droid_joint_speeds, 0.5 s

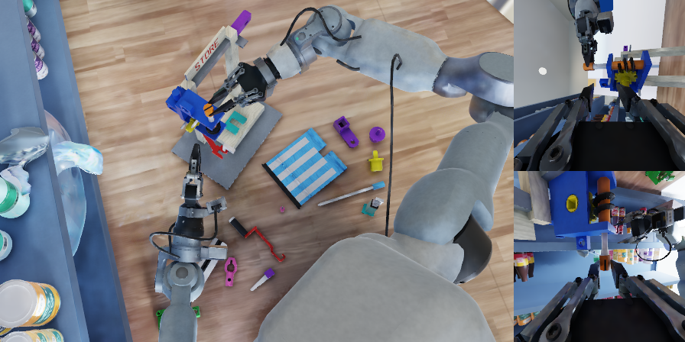R joints -36 24 -11 85 -123 -11 62, 474 -189 455, 24 95 -20, -97 24 -4, 20. L joints 55 -65 21 -86 73 -3 -34, 451 -114 394, 59 -76 29, 23 -19 -95, 42. Camera 116 44 1433, 19 -20 -96, -72 -69 0

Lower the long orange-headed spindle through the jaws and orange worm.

[-0.02, 0.05, -0.02, -0.07, -0.04, -0.06, 0.01, 1.00, 0.00, 0.00, 0.00, 0.00, 0.00, 0.00, 0.00, 0.60]
